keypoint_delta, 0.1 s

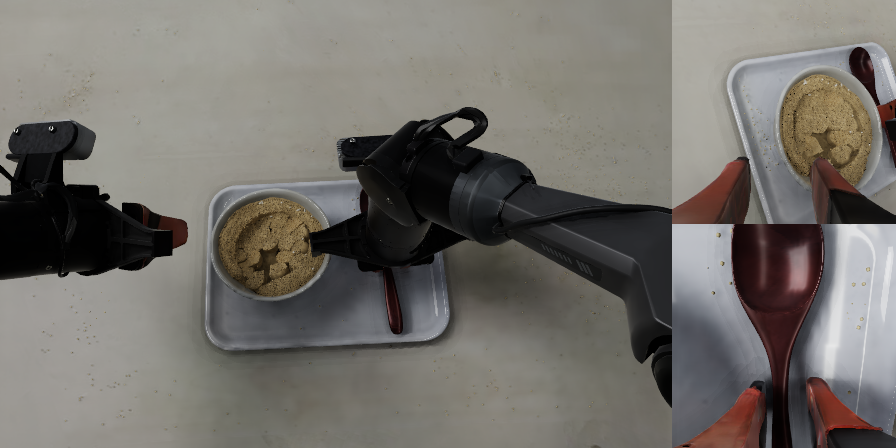R 57 621 249, 1 100 8, 99 -1 11, 23. L -165 521 235, 52 76 39, 85 -44 -27, 30. Camera 642, 0 91 42, 100 0 0

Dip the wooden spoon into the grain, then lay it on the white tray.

R502452502492500503501501502 L500500500504498499496502501
